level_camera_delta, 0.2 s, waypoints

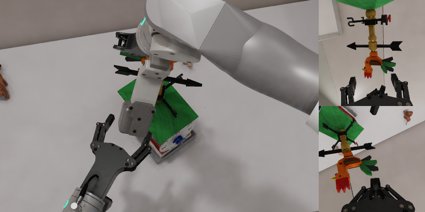R -42 626 368, -26 89 38, -95 -30 5, 0. L -57 741 269, 45 4 89, -89 0 45, 72. Camera 1065, 0 92 39, 100 0 0

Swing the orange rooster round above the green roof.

R485533507498498503500 L498504497499501500501
